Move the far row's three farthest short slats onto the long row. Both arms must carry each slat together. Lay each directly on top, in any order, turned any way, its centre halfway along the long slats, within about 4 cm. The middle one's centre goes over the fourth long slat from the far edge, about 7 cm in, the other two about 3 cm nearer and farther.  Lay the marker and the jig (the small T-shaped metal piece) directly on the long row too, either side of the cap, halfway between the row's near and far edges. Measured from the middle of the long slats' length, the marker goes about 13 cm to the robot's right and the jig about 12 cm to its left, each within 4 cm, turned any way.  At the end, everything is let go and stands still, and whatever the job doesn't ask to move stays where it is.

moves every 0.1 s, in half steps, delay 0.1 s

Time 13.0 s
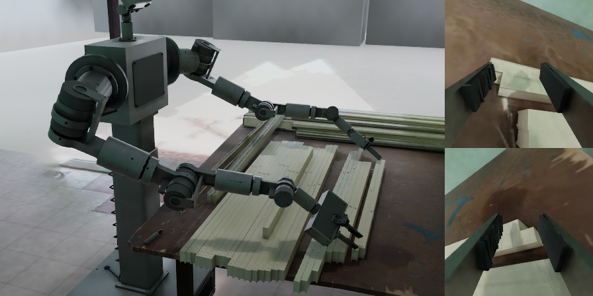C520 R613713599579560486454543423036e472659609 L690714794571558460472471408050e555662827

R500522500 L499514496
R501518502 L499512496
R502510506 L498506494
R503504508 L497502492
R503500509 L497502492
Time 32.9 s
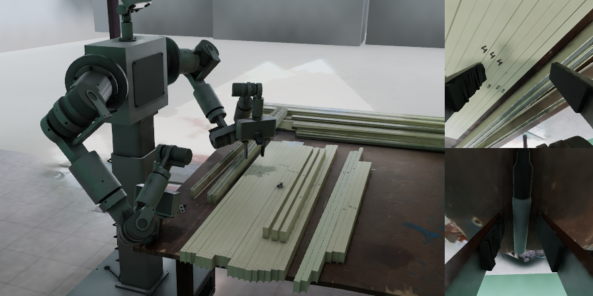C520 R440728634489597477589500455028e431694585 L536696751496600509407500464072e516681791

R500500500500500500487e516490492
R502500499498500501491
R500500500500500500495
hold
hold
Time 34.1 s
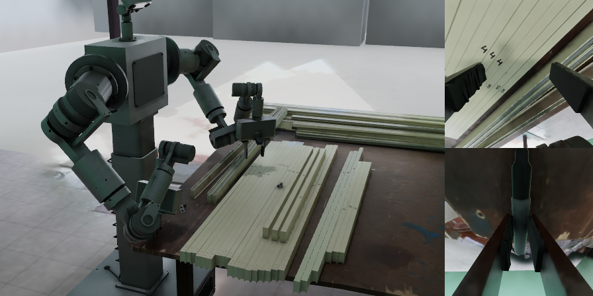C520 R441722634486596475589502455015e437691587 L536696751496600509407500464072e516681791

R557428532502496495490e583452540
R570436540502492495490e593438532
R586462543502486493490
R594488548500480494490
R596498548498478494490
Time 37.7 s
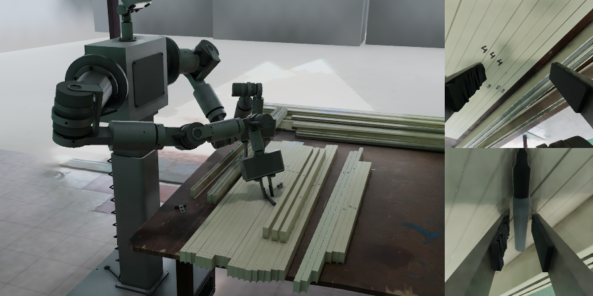C520 R548716690523595480594484531024e469641654 L536696751496600509407500464072e516681790

hold
R500498500500500500509 L485502488
R500498500500500500509 L472504476
R500480500500500500514 L451506460
R500464500500500500512 L435508449
R492450479500500500522 L424510443e467496474
R483440459500498500519 L420510438e469494473
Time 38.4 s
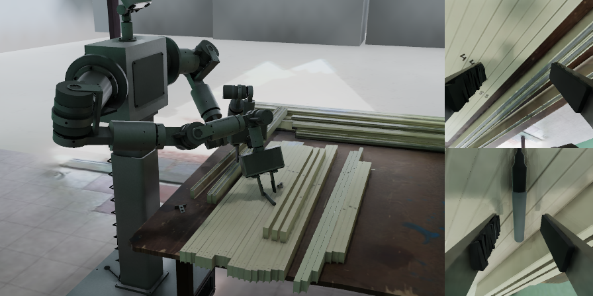C520 R547710689522595480594485530050e469643652 L524698741496600509407500464072e508681784

R472462429500498500511 L420510438
R464486409500500500506e482590428 L417510437
R462496401500500500508e475586431 L417510437
R459496404502500499506 L417510437e476482470
R460496402500502500507 L417508437e487478471
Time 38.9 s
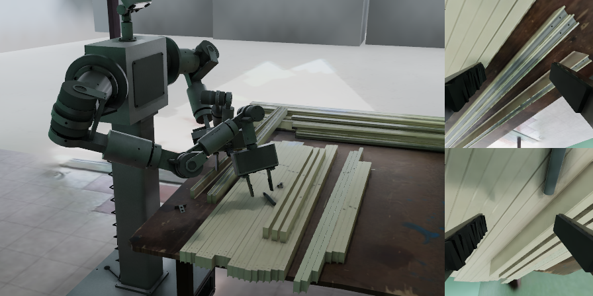C520 R538702669522595480594484531073e467660635 L502700724496600509407500464072e497678775

R460496402500502500505 L423508436
R460494404500500500507 L419508436
R460494402500500500506 L418508439
R460492402500500500508 L417510437e482464464
R460494402500500500506e471534434 L419510436e524446461
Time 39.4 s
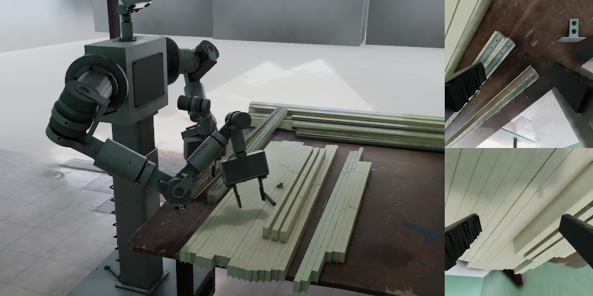C520 R527700643522595480594484531086e462673615 L480703706496600509407499464072e489671766

R463494409500500500506e472530440 L426512438
R464494419500500500505 L429514439
R475496439 L449534455
R484498457 L474554471
R492498479 L484550487
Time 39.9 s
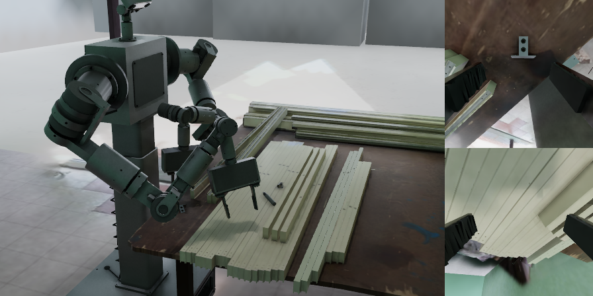C520 R519699623522595480594484531094e456679600 L461710692496600509407499464072e497654756

R498500494 L501540497
L500522500
L500506500e508494499
Le509492497
hold
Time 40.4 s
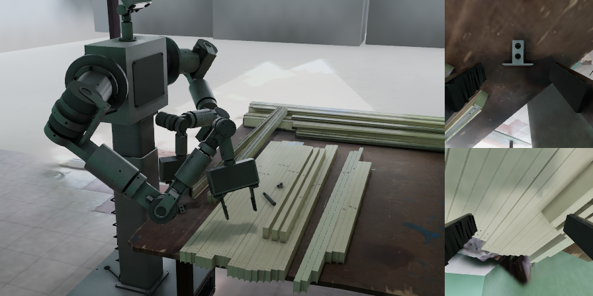C520 R518699621522595480594484531094e456679599 L460717690496600509407500464072e498653755

hold
hold
L498514505501500502494
L495528510501502502494
L495536510500502500495
L496540508
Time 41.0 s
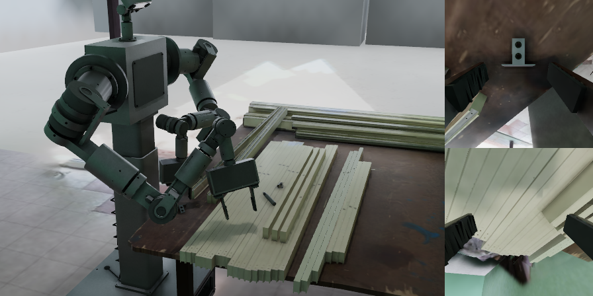C520 R518699621522595480594484531094e456679599 L460720692496600509406499465066e498654756

L498532505
L499524504e506498500
L499516503e509492497
L503512501
L500506500500500500486
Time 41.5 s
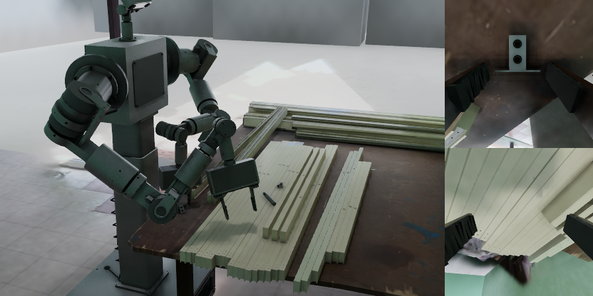C520 R518699621522595480594484531094e456679599 L460727693496600509406499465064e499656757

L500502500500500500486
hold
hold
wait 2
L500500500500500500490
L500500500500500500490
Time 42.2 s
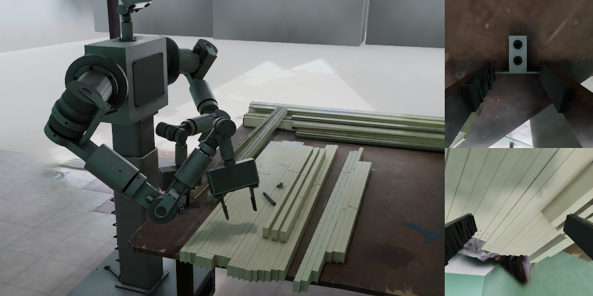C520 R518699621522595480594484531094e456679599 L460728693496600509406499465049e499656757

L500500500500500500494
L500500500500500500495
L500500500500500500495
L500500500500500500505
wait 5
L503480501500500500490
L505460502
L510432503
L513412506
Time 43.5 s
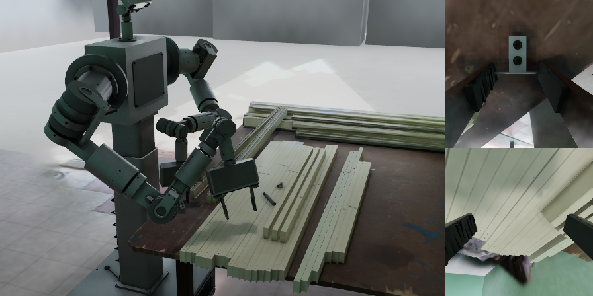C520 R518699621522595480594484531094e456679599 L460721693496600509406499465047e502655757

L544428520
L571450538
L590476548
L596494552
L598500553
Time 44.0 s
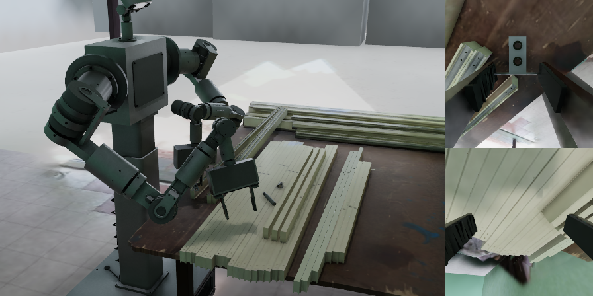C520 R518699621522595480594484531094e456679599 L476708702496600509406499465047e517652763

L598502553
L597502556
L597500556
L598500553
L598500553
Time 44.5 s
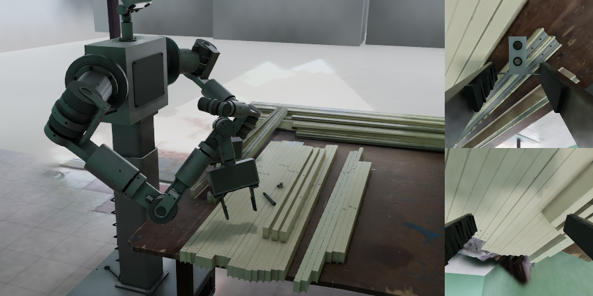C520 R518699621522595480594484531094e456679599 L502708717496600509406499465047e535655780

L597500556
L597500556e540510568
L597500556e533510567
L595502555
L597500554
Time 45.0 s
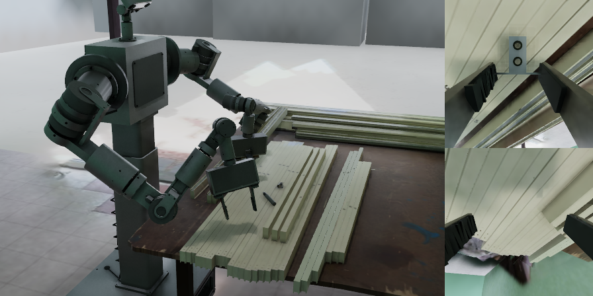C520 R518699621522595480594484531094e456679599 L528708731496600509406499465047e547656799

L597500556
L597500556
L597500556
L595500555e516496550
L594500553e512498545
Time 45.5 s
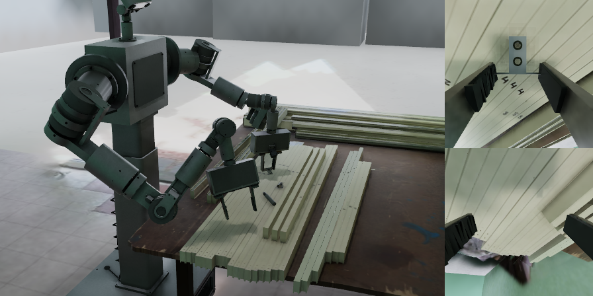C520 R518699621522595480594484531094e456679599 L554708746496600509406499465047e556654816

L570516540
L549528529
L523532515503500501505
L506530504
L500522500
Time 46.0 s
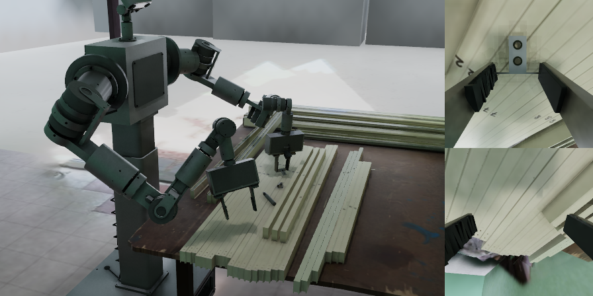C520 R518699621522595480594484531094e456679599 L567714754495599509406499465047e557655824

L498514501
L498506501
hold
hold
hold
L500500500500500500514
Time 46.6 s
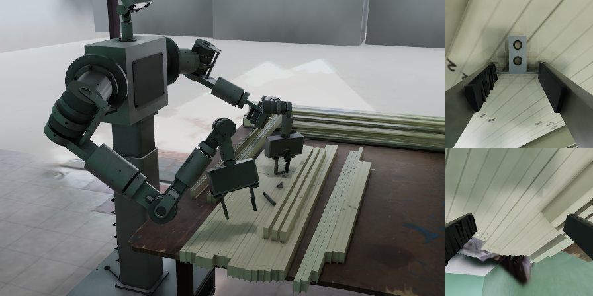C520 R518699621522595480594484531094e456679599 L567716754495599510406499465047e556656824

L500500500500500500510
hold
hold
hold
hold
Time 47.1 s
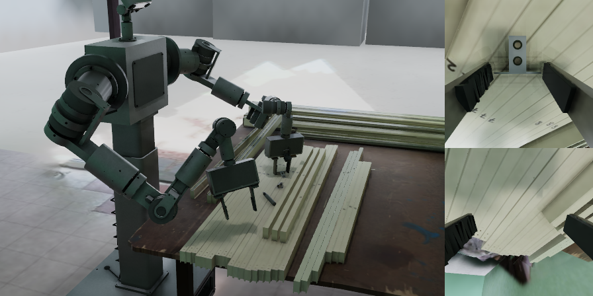C520 R518699621522595480594484531094e456679599 L567716754495599510406499465056e556655824

hold
L500498500500500500508
L500498500500500500508
L501484497500500500507
L503470497500500500505
L502450506499500498510
L501434515499500498509
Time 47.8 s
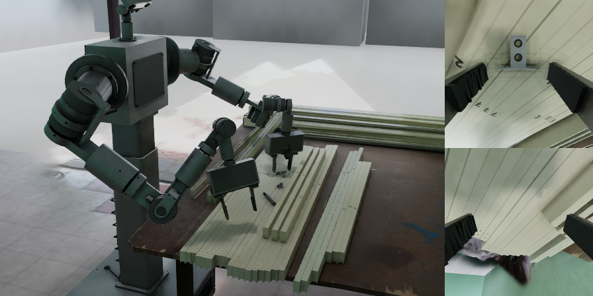C520 R518699621522595480594484531094e456679599 L567712754495599510406499465071e557654824

L503436526498498501507
L504442535498498501505
L502458529
L501470519
L502484510e498504501
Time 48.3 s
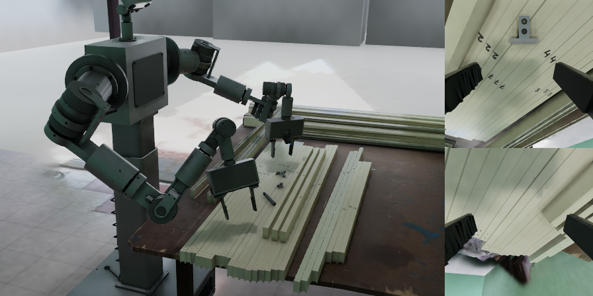C520 R518699621522595480594484531094e456679599 L568698761495599509406499465081e560650828

L501496502e497506497
hold
hold
hold
hold
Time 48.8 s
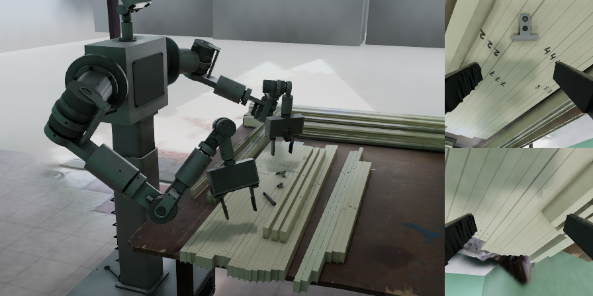C520 R518699621522595480594484531094e456679599 L568697762495599509406499465081e560650828

hold
hold
hold
hold
hold
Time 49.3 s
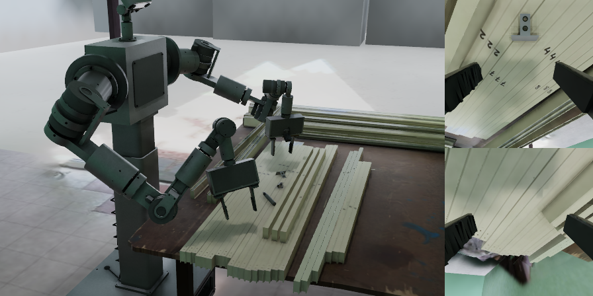C520 R518699621522595480594484531094e456679599 L568696762495599509406499465081e560650828

hold
hold
hold
hold
hold
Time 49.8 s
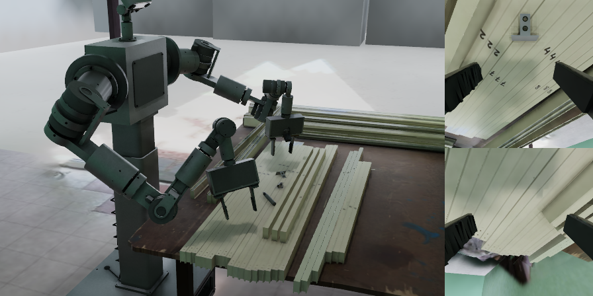C520 R518699621522595480594484531094e456679599 L568696762495599509406499465081e560650828

done
